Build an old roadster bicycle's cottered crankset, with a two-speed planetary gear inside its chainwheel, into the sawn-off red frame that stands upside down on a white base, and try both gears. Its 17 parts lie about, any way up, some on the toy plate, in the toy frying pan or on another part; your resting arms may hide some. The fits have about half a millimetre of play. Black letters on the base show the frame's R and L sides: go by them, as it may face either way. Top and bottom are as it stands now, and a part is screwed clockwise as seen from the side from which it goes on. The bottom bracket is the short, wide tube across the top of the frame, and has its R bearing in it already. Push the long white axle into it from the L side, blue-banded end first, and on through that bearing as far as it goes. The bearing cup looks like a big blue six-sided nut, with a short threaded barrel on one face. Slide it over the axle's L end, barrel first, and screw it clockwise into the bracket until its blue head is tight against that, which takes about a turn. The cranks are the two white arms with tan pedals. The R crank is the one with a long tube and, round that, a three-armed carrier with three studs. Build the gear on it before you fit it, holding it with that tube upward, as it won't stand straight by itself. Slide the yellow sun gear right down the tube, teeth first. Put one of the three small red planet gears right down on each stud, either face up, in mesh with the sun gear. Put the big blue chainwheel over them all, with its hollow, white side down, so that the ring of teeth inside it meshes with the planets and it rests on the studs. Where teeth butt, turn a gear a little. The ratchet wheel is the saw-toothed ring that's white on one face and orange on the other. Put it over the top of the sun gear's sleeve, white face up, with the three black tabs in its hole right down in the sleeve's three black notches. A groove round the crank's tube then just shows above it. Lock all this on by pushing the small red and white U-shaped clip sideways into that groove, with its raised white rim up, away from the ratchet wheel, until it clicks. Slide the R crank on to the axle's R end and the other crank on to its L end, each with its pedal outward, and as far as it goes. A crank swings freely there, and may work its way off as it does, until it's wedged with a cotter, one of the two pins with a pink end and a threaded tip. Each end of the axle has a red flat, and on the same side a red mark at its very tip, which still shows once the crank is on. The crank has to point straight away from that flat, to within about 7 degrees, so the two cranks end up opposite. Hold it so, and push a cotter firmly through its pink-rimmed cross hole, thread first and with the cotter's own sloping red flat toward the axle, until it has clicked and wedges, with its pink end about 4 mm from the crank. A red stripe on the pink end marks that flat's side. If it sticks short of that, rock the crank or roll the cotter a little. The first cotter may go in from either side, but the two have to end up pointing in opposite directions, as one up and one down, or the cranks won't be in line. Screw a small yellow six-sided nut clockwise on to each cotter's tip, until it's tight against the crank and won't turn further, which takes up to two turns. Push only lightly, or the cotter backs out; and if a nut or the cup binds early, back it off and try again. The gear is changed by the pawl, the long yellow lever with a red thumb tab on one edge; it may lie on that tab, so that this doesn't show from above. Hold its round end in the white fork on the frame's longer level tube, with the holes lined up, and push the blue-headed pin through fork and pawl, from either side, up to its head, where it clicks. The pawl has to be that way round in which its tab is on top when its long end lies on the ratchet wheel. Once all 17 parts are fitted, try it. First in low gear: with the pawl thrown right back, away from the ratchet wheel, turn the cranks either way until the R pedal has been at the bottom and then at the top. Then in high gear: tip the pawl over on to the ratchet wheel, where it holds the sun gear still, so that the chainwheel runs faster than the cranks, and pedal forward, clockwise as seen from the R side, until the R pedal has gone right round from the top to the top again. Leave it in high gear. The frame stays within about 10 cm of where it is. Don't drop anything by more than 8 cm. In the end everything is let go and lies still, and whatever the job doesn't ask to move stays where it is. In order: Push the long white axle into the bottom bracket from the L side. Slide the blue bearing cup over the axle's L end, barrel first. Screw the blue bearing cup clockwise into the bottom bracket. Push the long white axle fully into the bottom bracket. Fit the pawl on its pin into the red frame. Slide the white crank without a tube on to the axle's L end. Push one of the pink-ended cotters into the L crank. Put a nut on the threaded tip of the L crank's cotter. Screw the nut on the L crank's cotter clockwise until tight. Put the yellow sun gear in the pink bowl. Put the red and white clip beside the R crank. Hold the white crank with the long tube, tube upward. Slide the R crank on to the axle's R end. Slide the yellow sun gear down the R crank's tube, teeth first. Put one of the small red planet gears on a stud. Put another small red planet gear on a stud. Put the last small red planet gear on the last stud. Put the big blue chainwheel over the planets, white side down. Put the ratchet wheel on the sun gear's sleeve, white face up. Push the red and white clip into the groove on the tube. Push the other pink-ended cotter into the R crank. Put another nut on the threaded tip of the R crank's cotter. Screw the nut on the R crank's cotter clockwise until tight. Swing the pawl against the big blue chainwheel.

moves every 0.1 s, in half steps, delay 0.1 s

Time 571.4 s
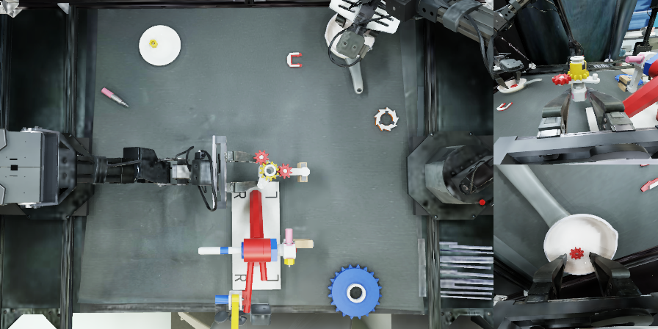C587 R563707344503600502410502543045 L511682256600500500500499400028

hold
R502502499498500501495
R502502499498500501495
R501502497498500501492
R502502499500500500492
